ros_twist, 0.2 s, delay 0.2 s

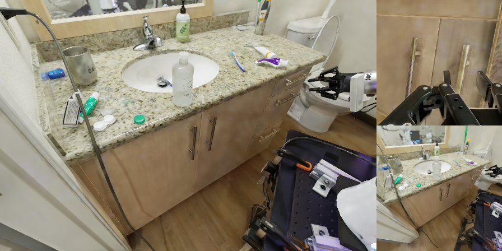R 145 -555 -56, 84 -22 -49, 48 -11 87, 40. Camera 303 325 366, 32 -63 -71, -88 -48 3

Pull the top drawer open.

twist: {linear: {x: 0.112, y: -0.098, z: -0.009}, angular: {x: -0.05, y: -0.11, z: -0.17}}
gripper: {position: 0.036}
